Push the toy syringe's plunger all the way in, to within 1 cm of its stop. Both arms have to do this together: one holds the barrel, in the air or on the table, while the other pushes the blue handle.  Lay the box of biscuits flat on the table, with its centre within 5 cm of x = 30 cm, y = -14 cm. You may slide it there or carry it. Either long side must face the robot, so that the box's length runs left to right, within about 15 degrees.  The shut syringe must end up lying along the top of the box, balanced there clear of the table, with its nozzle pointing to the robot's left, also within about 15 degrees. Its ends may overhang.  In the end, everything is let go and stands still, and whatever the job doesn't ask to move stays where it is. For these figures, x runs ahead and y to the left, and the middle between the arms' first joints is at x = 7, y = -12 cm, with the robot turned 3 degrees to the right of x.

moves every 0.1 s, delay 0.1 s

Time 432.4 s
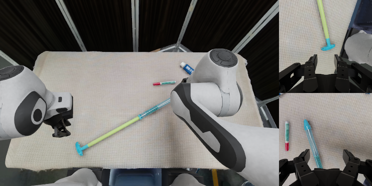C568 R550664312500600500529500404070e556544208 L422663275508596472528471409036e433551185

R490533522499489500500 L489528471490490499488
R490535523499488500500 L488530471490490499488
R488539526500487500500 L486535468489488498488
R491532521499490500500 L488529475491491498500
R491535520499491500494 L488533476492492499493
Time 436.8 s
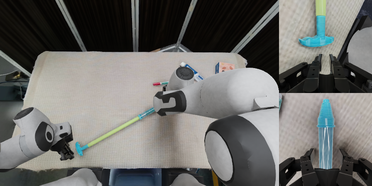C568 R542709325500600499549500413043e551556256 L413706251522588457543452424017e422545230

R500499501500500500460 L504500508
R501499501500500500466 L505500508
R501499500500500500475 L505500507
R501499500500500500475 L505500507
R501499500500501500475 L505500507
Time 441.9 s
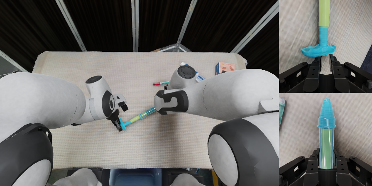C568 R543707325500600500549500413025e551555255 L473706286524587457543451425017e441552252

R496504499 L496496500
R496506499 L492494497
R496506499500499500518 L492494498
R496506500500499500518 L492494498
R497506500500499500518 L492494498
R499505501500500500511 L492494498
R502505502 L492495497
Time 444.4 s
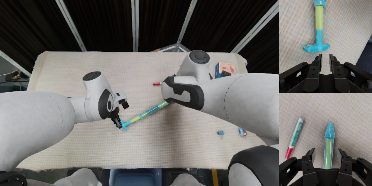C568 R553689333501600502555501416048e555550244 L474694288520591464545459421017e439546237

R530498522499489499507 L516500507505501504506
R531501525499488498507 L517502511506501504506
R536502530499487498505 L520504514507501504500
R529502525499490499500 L518504512505501503500
R532503527499490499500 L519505512505500503506
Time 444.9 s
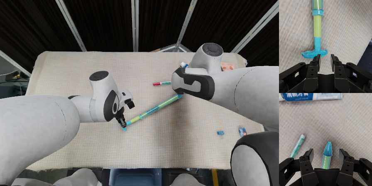C568 R565688340502600503563501422055e558552248 L479692290518593468546464419023e440546236

R533502528499489499500 L520507513505500504506
R536502531500488499500 L522508515506500504500
R529501526499490499500 L520509513505501504500
R531502527499489499505 L522510513505501503506
R532502528499489499505 L522511514505500504506
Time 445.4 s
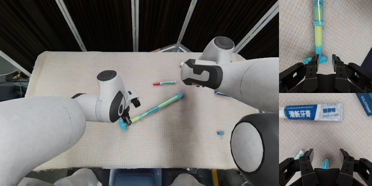C568 R577688348503600504570500428056e561555254 L484691292515595473547469417031e441546236

R536501532500487499500 L525511516506500504500
R529501526500490500500 L521511513505500503500
R531501528499490500500 L523511513504501503506
R532502529499489500500 L523511514505500503506
R535501533500488500500 L526511516505500503500
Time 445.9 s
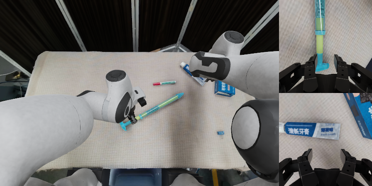C568 R589688356504600505576500435060e565559259 L490692296512597478548475416041e443547238

R527501528500490500500 L523511513504500502500
R528502529500490500500 L524511513504500502506
R529502530500489500500 L525511514505500502506
R533501534500488501500 L527511515506501503500
R526501529500490501500 L524510512505501502500
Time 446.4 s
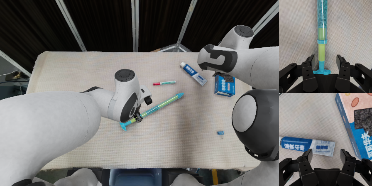C568 R601688365506600506582499443060e569564265 L495692299509598482548480415047e444548241

R528501530500490501500 L526511512505500502506
R528502532500489501500 L526511513505500502506
R531501536500488502500 L528511514505500502500
R524501531500490502500 L525511512504500501500
R527501532501490502500 L526512513504500501506
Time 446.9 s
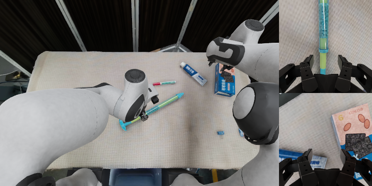C568 R614688373506600507587498451060e575570270 L501692302506599487549486414053e447549243

R528502533501489502500 L526513513505500501506
R532501537501488502500 L528513515506500502500
R524501531501490502500 L524513512505500501500
R526503533501490502500 L525514513504500501505
R528506534502489502500 L525515514505500501505
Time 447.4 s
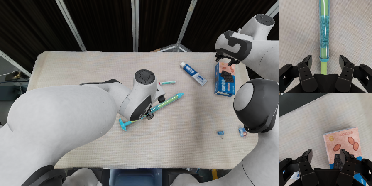C568 R625688380506599508591498459060e581578275 L507692305504600492549491413060e449551246

R530506537502488502500 L526516515505500502500
R525506533502489502500 L524515513504500501500
R522508530501490502500 L523516511504500501500
R518508528501491502500 L521516510504500500500
R514508527502492502500 L519516510504500500500
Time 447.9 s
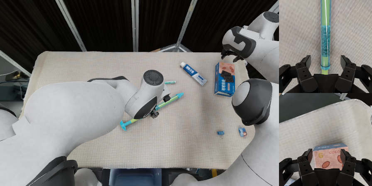C568 R635691388505599509595498467060e586588279 L512694309501600496549496413064e452552249

R512506525502492502500 L518515509503501500500
R510505522502493502500 L517515508
R508503519501493502500 L516514507503500500500
R507502517501494502500 L515514507
R505501517502494502500 L515513506
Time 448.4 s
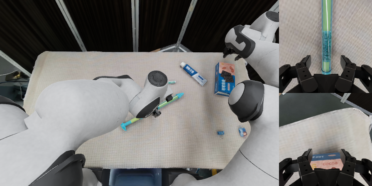C568 R640694392505599510596498471060e589597282 L514695310500600498549498413064e454554251

R505501516502494502500 L515513506
R504502515502494502500 L515513506503501500500
R502501513501495502500 L514512505
R500500512501495502500 L513512504
R498498511501496502500 L512511503
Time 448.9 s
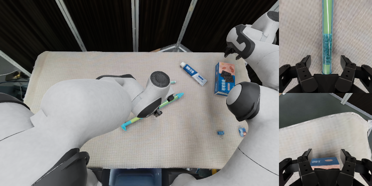C568 R643695394505599510596498473060e590601283 L515696311499600499549499413064e455554251

R497497510501496502500 L511511504
R497497508501496502500 L510511504
R496497508501496502500 L510511504
R496497507501496502500 L511511503
R496497507502496502500 L511511503
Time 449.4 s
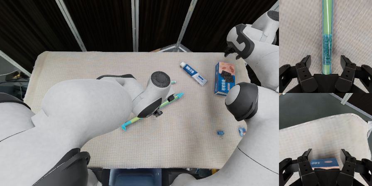C568 R643695395504599510596498473060e590603283 L515696311499600499549500413064e455555252

R496497507502496502500 L511511503
R496497507502496502500 L511511503
R496497507501496502500 L511511503
R496497507501496502500 L510510502
R496497507501496502500 L507508502
R496497507502496502500 L503504502
R496497507502496502500
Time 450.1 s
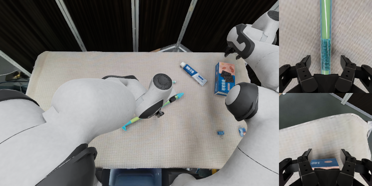C568 R643695395504599510597499474060e591603283 L518699311500600500548500412064e457556253

R496498506501497501500 L499498502
R497498506501497501500 L499497501
R497498506 L499497500
R497498506 L499497500
R497498505 L498497500
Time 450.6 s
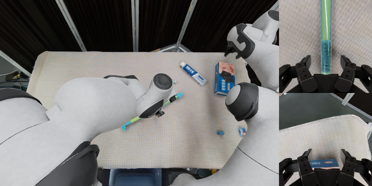C568 R643695395504599511597499475060e591604283 L518699312500600500548500412064e458557254

R497499505 L498497500
R497499504 L498497500
R497499504 L498497500
R497498505 L498497500
R497498505 L498497499
R497498505 L499497499
R491511500498497502500 L500509500
R485525495495496503500 L500520500
R482532493494495503500 L501528500
R486535496496496501500 L501529499
R492534500498497500500 L501526499
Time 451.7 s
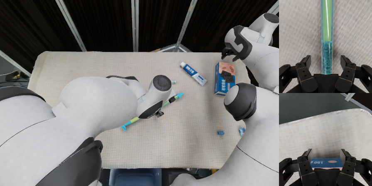C568 R639702393501600506597501478060e591606284 L518704312500600501548501412064e459559256

R497521503 L502517500499500500460
R501510506 L503509501500500500460
R502502507 L503503502500500500460
R502497507502498498500 L502500502500500500460
R502497507502498498500 L502500501500500500460
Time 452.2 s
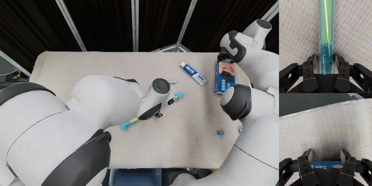C568 R638708392500600504598501478060e591610285 L518708312500600500548500412035e461561259

R502498506 L501501501500500500465
R501499505 L501501500500500500474
R501499505 L500501500500500500475
R501499505 L500501500500500500475
R501499505 L500501500500500500475
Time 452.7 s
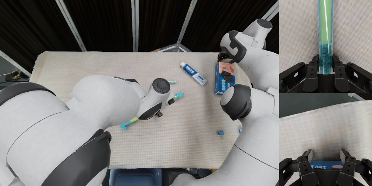C568 R638708392500600504598501478060e591610285 L518708312500600500548500412025e461561259

R501499505
R501499505
R501500505
R501500504
R499501497 L500491500
R498501491 L500480500
R498502482500501500500 L500471500
